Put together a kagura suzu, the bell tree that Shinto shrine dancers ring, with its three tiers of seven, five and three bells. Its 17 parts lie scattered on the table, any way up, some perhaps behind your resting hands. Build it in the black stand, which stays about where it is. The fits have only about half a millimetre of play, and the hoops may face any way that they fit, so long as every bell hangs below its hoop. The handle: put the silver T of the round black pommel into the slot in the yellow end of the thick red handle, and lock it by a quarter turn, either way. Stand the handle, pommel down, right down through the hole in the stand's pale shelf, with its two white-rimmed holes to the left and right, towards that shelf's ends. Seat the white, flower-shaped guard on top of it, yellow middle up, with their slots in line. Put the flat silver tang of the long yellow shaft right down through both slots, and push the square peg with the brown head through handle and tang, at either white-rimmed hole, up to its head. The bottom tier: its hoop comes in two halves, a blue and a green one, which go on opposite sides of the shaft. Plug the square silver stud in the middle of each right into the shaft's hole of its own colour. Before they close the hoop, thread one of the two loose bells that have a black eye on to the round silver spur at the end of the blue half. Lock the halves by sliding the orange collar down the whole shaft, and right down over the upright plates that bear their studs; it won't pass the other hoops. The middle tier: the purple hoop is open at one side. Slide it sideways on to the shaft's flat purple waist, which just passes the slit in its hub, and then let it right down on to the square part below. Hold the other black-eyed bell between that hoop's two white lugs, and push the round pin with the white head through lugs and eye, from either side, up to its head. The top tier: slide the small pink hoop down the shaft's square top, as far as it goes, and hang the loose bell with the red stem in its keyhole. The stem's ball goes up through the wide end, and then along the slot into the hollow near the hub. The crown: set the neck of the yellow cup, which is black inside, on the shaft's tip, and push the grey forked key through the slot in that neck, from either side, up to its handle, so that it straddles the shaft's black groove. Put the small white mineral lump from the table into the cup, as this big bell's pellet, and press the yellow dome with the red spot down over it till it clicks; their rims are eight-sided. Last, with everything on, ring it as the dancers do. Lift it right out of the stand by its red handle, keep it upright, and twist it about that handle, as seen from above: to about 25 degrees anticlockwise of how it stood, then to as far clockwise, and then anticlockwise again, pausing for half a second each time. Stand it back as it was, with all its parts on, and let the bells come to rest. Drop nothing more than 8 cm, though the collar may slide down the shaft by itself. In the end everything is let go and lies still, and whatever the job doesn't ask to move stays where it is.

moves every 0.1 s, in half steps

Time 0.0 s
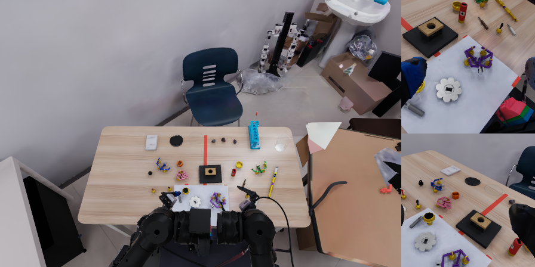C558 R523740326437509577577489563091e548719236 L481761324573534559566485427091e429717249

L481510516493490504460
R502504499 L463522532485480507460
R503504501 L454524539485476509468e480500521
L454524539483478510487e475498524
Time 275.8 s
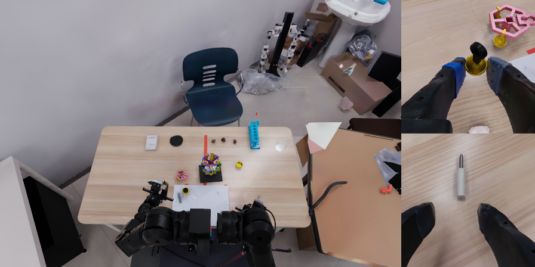C558 R564801329538564567587499451034e551736251 L449798358530547583594501466019e427734277

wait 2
R500502500
R501504502
R502504503
R504502502
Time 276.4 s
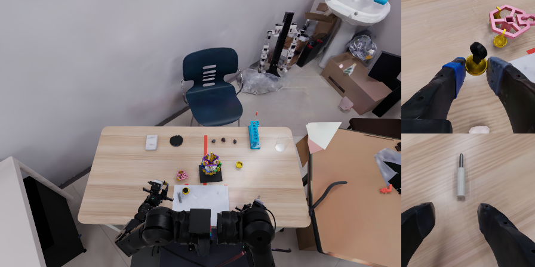C558 R564802329538564566587499451034e551737251 L449798358530547583594501466019e427734277

R506508506
R508514509500498500500e492510510
R511520514e493514516
R511522514500498500500
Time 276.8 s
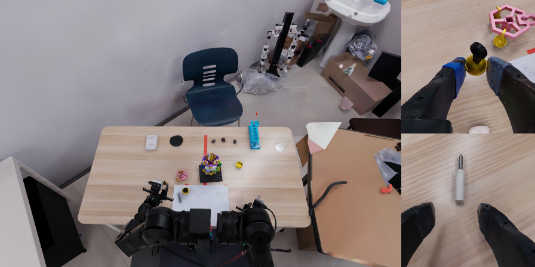C558 R565805331537565567588499453034e550739253 L449798358530547583594501466019e427734277

R511520514
R508510509
R508506509
R508506509
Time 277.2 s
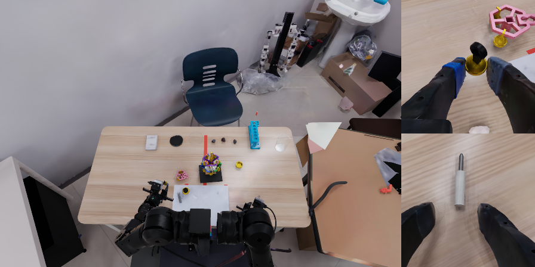C558 R566808333536565567589499453034e550740256 L449798358530547583594501466019e427734277

R509508511
R510508513
R510508513
R509504511
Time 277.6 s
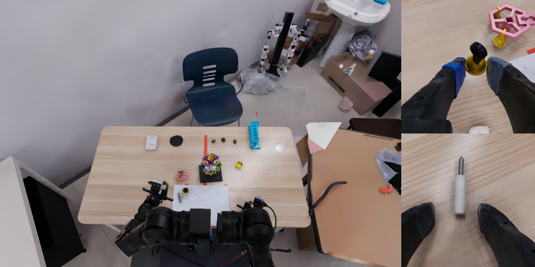C558 R567810335536565567588499453034e550742258 L449798358530547583594501466019e427734277

R506500506501500497466
R505500501501500497466
R504500500500500500480
R503500498500500500492
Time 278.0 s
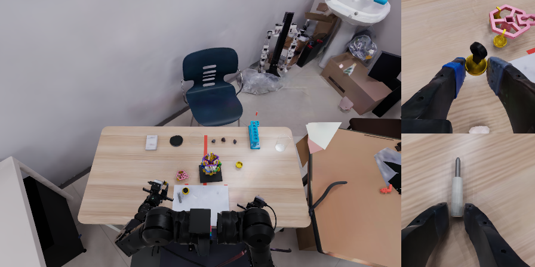C558 R567810335536565567588499453009e550742259 L449798358530547583594501466019e427734277

R503498501499500498492
R502498499499500498492
hold
hold
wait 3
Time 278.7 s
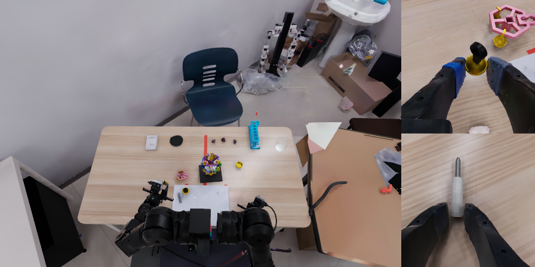C558 R568810335537565567588498453009e551742258 L449798358530547583594501466019e427734277

hold
R502482499 L520494498498502501490
R504466495 L537488496498506501490
R502456496 L550484498498508501490
R500456496 L547484500498508501490
